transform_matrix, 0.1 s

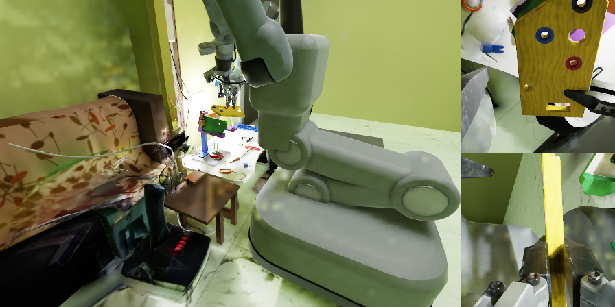R 257 -81 280, -49 82 -31, 37 -13 -92, 10. L 262 -8 332, 18 -27 -95, 70 -65 31, 87. Camera -223 800 567, 44 -77 -46, -87 -49 -1
right matrix: 0.791 0.370 -0.487 0.257 0.563 -0.129 0.816 -0.081 0.239 -0.920 -0.311 0.280; gripper: 0.010
left matrix: 0.695 0.697 0.177 0.262 0.716 -0.646 -0.266 -0.008 -0.071 0.312 -0.948 0.332; gripper: 0.087

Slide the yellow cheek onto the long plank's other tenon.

right matrix: 0.732 0.447 -0.514 0.264 0.613 -0.105 0.783 -0.102 0.296 -0.888 -0.351 0.273; gripper: 0.000
left matrix: 0.644 0.752 0.141 0.258 0.747 -0.579 -0.326 -0.021 -0.163 0.315 -0.935 0.334
